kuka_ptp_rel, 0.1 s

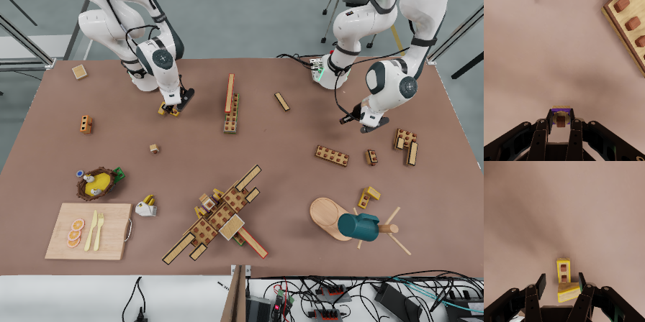R joints 3 -12 44 -164 7 141 -22, 215 -336 81, -12 -22 -97, 88 -47 0, 60. L joints 15 -5 -12 -163 -9 145 -16, 293 536 63, -23 -10 -97, 44 -90 -1, 31. Camera 827 28 939, -34 -2 -94, 0 100 -2

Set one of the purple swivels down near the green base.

R: GRIP(59.4)
L: PTP_REL {A1 -1.10, A2 -0.26, A3 -1.01, A4 0.78, A5 -1.18, A6 -0.97, A7 -2.00}
L: GRIP(0.0)
